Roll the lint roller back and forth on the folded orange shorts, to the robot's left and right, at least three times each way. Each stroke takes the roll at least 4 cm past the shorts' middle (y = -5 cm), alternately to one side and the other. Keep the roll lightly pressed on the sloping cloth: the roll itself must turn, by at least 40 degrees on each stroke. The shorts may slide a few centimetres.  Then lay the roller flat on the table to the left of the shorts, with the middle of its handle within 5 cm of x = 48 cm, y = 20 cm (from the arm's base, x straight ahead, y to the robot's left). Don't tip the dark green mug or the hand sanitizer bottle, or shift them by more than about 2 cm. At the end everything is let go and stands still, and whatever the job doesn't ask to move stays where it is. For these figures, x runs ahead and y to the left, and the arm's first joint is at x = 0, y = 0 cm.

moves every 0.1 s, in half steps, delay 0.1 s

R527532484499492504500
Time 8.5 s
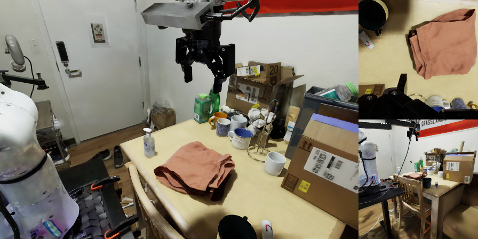C528 R515536352508599514433495574085e393472312

R555564467497486508500
R581592453496480510491
R600606451496478511491
R610608452496476513488
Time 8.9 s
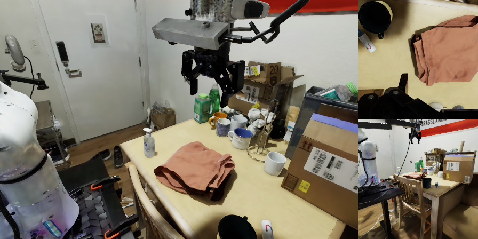C528 R523550345502599512427493568076e403471317

R613602455496474513500
R617598456496474511492
R619598456496474511500
R620598454496474511492
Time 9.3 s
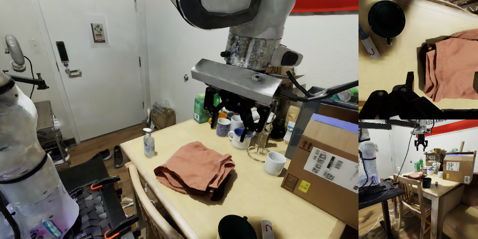C528 R534564338495599511421489560067e420471325

R620600452496474511500
R623602448494474511492
R621604444494474511500
R619604444494474513492
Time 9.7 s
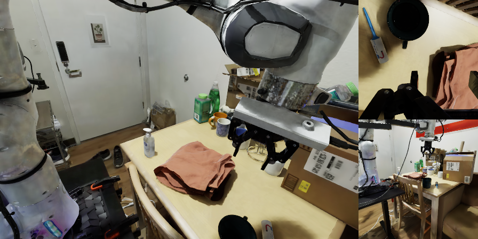C528 R549579331488599508415486551058e441478335

R615604445495474515500
R613604449497474516492
R612604451499474516500
R610608454499474516492
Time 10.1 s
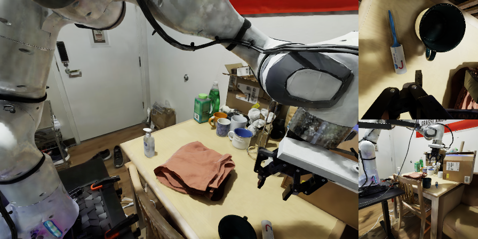C528 R563595322482598502410483541049e461492340

R605612455499474516500
R588624463500478514494
R572634470502480513500
R538640482503486509500
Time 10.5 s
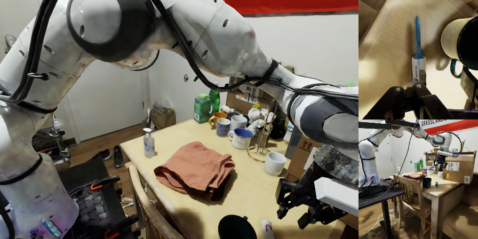C528 R574613315475597497408477532042e476510338

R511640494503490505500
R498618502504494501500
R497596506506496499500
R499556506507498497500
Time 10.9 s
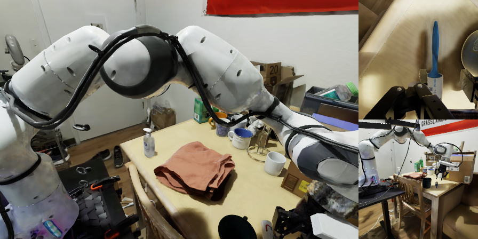C528 R574633313472596495408474528042e482522337

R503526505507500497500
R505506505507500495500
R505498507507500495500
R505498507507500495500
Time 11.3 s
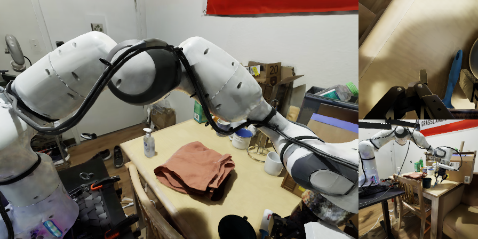C528 R574637313472596495407475528042e483525337

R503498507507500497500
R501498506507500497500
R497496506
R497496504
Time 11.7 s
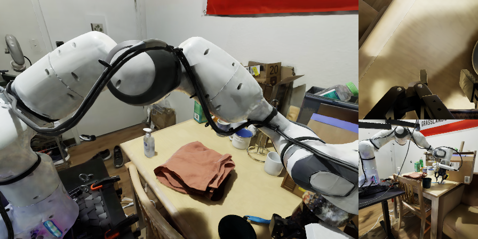C528 R574637313473596497407475528042e483524337

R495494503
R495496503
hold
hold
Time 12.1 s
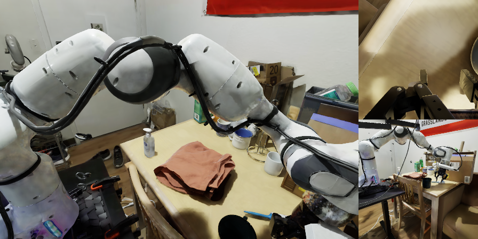C528 R574636314474596499407475527042e483523336

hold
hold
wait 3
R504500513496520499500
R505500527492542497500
